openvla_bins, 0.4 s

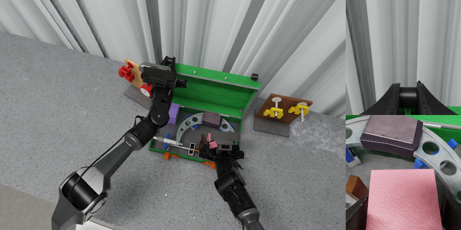R 160 105 792, 3 -31 95, 100 3 -2, 72. L -10 -173 713, 24 -88 42, 97 21 -11, 18. Camera 807, 0 -45 -89

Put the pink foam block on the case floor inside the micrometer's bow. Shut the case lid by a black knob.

127 122 109 128 128 127 185 128 128 128 128 128 128 21
